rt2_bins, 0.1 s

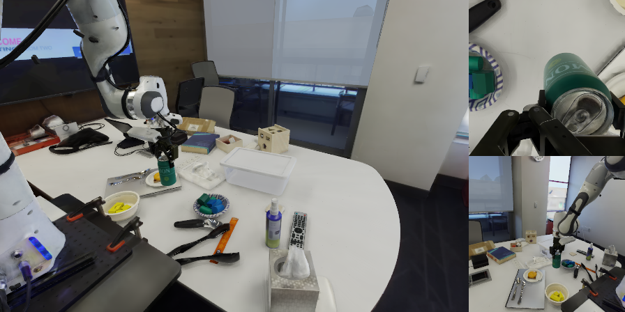R 483 57 193, -3 -1 -100, -3 100 -1, 63. Camera -61 -624 649, 75 48 -46, 52 -85 -2

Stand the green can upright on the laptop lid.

0 126 137 128 129 128 127 189
